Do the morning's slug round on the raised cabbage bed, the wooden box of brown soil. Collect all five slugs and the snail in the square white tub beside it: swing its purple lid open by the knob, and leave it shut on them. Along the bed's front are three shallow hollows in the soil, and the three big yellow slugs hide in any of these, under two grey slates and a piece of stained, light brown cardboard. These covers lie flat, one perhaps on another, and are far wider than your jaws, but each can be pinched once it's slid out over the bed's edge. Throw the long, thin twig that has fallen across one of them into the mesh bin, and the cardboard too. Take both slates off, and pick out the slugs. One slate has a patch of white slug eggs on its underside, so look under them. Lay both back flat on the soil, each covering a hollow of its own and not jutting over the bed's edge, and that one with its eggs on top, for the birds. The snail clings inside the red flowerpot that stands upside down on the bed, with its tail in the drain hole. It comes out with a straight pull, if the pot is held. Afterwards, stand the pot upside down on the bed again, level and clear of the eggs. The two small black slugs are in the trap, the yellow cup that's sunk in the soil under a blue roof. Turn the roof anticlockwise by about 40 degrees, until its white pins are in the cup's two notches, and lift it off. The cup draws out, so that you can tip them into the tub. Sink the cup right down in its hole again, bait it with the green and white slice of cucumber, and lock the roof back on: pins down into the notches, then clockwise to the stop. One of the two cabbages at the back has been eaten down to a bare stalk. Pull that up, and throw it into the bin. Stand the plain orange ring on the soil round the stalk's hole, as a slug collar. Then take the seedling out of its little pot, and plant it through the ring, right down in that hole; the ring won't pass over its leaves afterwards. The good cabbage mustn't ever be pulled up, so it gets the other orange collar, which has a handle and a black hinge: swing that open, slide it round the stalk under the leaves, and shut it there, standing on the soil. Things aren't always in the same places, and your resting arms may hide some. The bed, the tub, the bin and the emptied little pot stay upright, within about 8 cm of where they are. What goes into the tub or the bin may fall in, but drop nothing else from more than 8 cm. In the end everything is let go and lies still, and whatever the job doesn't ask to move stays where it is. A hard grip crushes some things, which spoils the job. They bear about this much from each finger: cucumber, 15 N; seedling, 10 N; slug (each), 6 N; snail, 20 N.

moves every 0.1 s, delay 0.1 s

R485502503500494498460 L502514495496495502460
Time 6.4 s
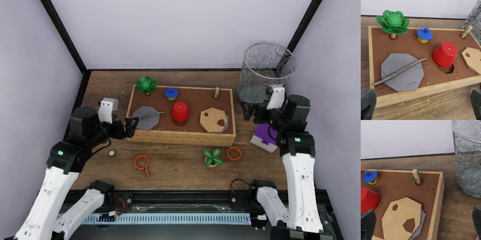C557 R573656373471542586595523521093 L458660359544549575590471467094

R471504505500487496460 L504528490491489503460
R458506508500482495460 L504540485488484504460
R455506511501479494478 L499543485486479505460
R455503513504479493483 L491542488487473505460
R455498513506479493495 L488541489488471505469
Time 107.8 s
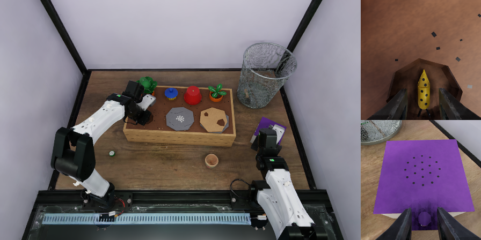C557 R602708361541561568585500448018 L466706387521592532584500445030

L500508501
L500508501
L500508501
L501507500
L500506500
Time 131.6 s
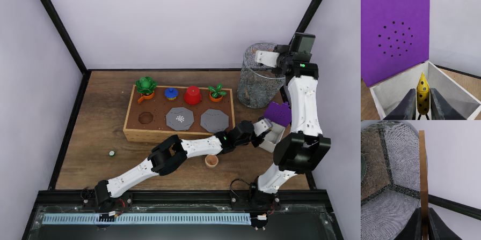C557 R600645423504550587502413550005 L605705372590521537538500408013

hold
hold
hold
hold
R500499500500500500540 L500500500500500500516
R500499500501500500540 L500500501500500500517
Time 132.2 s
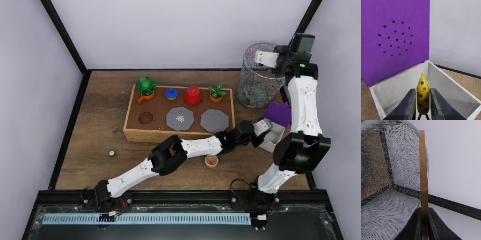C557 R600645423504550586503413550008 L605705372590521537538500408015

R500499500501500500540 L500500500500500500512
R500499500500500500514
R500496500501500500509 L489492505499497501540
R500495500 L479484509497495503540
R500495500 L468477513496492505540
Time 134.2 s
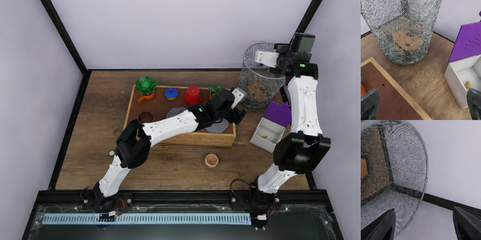C557 R600645423504550587503413550055 L566682389568548555565496424086

L444497514494487507500
L445494513494487506500
L445495512494487506500
L444495512494487506500
L444497512494488506500
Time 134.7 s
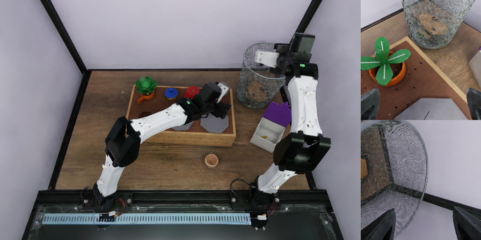C557 R600645423504550587503413550055 L549684396557557559574496433086

L444499511494488507500
L444499510494488507500
L445499509494488507500
L458498503495490505500
L461498502496491505500
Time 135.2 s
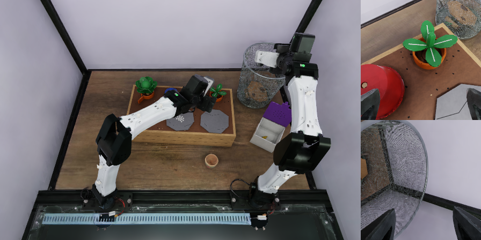C557 R600645423504550587503413550055 L533685403546564561581498442086

L464497501496492504500
L464498501496492504500
L467496501497492504500
L473497501498493503500
L480499500498495503500
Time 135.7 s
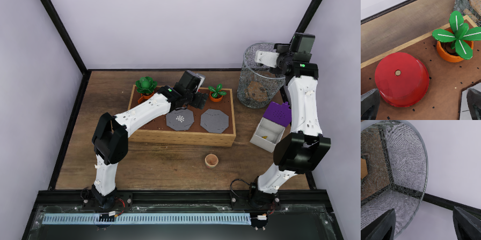C557 R600645423504550587503413550055 L524687406539569561585499447086

L483500501499495502500
L484500503499495502500
L485502504499495502500
L486503504499495502500
L487505504499496502500
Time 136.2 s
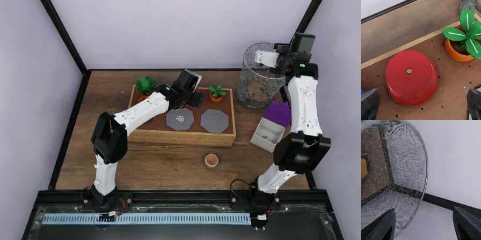C557 R600645423504550587503413550055 L521687408537569562586499449086

L489505503499496502500
L490505502499496502500
L492505501499497502500
L493505500499497502500
L493505500499497502500
L492505500499497502500
L493505500499497502500
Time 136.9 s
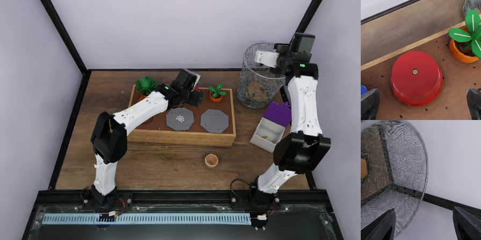C557 R600645423504550587503413550055 L520687409536569562587499450086

L493505500499497502500
L494505499498498502500
L496505498
L498504498
L499503499
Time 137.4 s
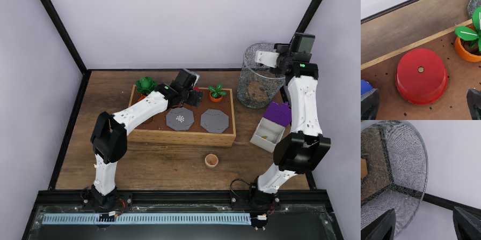C557 R600645423504550587503413550055 L518688409534570562588500452086

L500502499
hold
hold
L504509508
L506517516
L510522521
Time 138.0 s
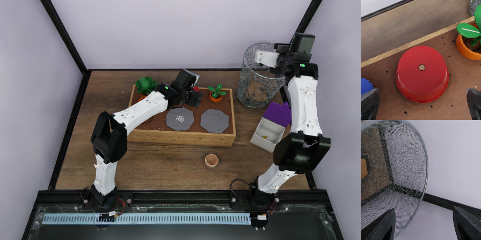C557 R600645423504550587503413550055 L518690409533572562588501453086

L513518524
L516502522504501496500
L518489519506502494500
L514488514505502495500
L511487510505502496500
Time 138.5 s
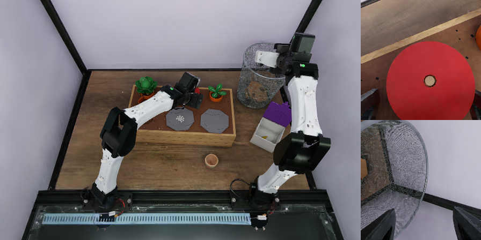C557 R600645423504550587503413550055 L519700414530574560589501454086

L509487507504502496500
L508487506504502497500
L508487506504502497500
L508487506504502497500
L507488506504502497470
L506489505503502497470
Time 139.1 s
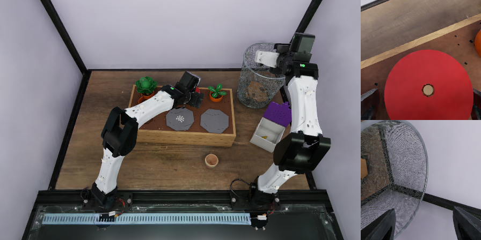C557 R600645423504550587503413550055 L520699416531573561589501454081

L504493503502502498480
L504494502502502499483
L503494501502501499483
L502495501501501499483
L501496500
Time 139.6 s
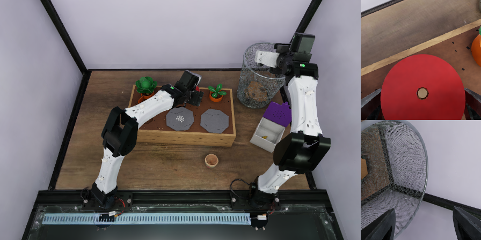C557 R600645423504550587503413550055 L521698417532572562588501453075

L501497500
L500498500
hold
R489506493497499506475 L499485500
R478512486495497512475 L499471499
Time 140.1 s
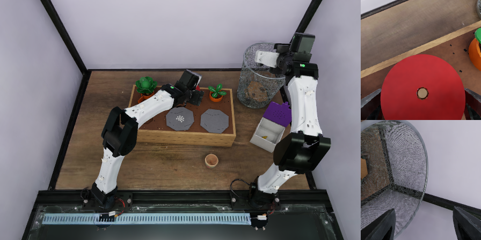C557 R600645423504550587503413550051 L521697417533571562588500453075

R468517479492496517483 L497461496500499496490
R460520474491494521500 L495462491498498492490
R453520472490493523500 L490478483495498487490
R451522472490492524500 L488479479495497480490
R451524472489492524500 L489477477495496474490
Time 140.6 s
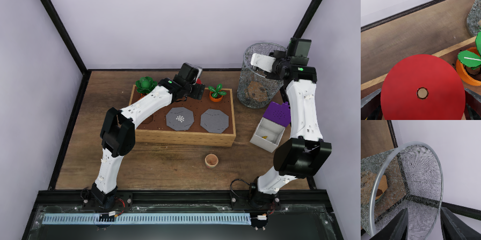C557 R592649417493556583517419556030 L522688417538568562588494453075

R452525472489492525500 L493475480497496470490
R452524472489492525500 L499474483497497467490
R452523472489492525500 L500477483496498467490
R451521472489492525500 L501478483494499467490
R451520472489492525500 L501477483493500467490
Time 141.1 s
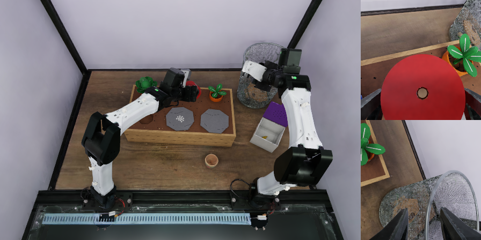C557 R578657408473560575534433566030 L518685410554559560584466458075

R451519472489491525500 L501476482492501467490
R452518473490492525500 L501476481491502467490
R452516474491492525500 L501477480490503467490
R452515474492492525500 L501477480489504468490
R452512475492492526500 L500478479488505469490
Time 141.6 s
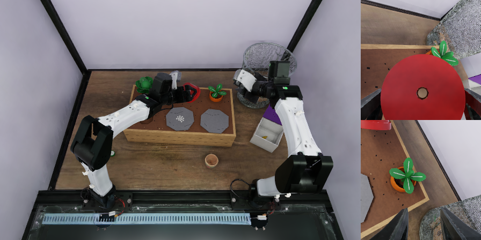C557 R564665398454560565545453576030 L516682406570544556568436465075

R453511475493492526500 L500478479488506470490
R453511475493492526500 L499478478487507471490
R453511475493491526500 L499478477486508471490
R454509475493491525500 L499478476485509472490
R455508476493492525500 L499479476485510472490
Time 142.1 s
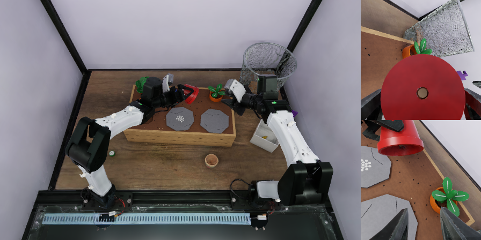C557 R549672389435552556551475582030 L515680402583528547543413476075

R466503482495493519500 L500481479489508479490
R468501484496494518500 L499481480490508481490
R470499487497494516500 L499484481490508483490
R470503485497494516500 L497488481490508484490
R476502487498494512500 L497492484491506488490
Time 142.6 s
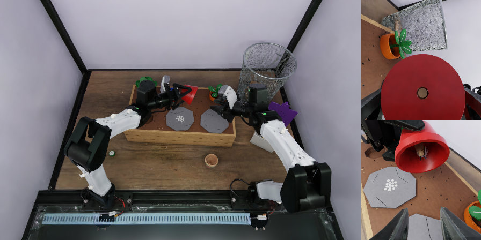C557 R538676384424541549551493586030 L515675398591513539520403485075

R480498493499496509500 L498494486492506490490
R481495497501496506500 L499496487492505491490
R481498498501496505500 L498500487492505492490
R483502499500496503500 L497504489492504493490
R485506501499498502500 L497506490492504494490
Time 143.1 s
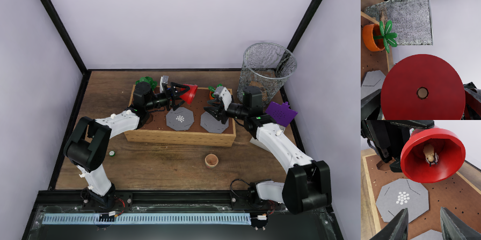C557 R531674382419534547549498587030 L515671396594504534508401490075

R486508502498498502500 L498507491492503495490
R486507502 L498509491492503496490
R488506502 L498512492491503497490
R491506501 L498513493492503498490
R494505501 L498514495493502499490
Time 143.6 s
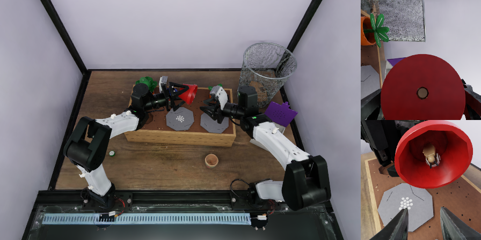C557 R528675383418533546549500587030 L514669394595499531501400493075

R495505500 L498514495494501500490
R495505500 L499515496494501500490
R495505499 L499515496494501501490
R496506499 L499513496495501501490
R498504499 L499508498497500500490
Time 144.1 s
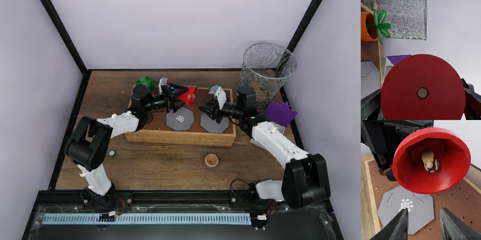C557 R527675383417533546548500588030 L514671393596499530500400497075

R500503499 L500503499
R500503499
R500504498
R500503499
R500502499
